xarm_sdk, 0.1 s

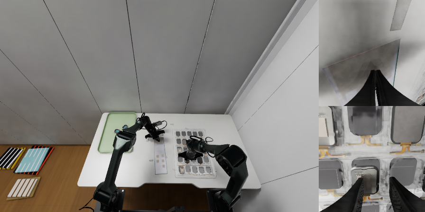R 243 -170 28, 0 -5 -100, 1 -100 5, 30. L 389 47 17, -25 -47 -85, 6 -88 47, 0. Camera -78 52 977, 65 0 -76, 1 -100 1
right.set_servo_cartesian([243.2, -170.0, 28.2, 177.0, 0.2, 0.4])
right.set_gripper_position(258)
left.set_servo_cartesian([389.5, 46.9, 16.7, 151.1, 14.3, -4.1])
left.set_gripper_position(0)

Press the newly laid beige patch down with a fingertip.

right.set_servo_cartesian([240.5, -173.7, 23.4, 176.2, 0.6, -0.4])
right.set_gripper_position(256)
left.set_servo_cartesian([385.6, 52.4, 4.0, 152.5, 15.4, -3.8])
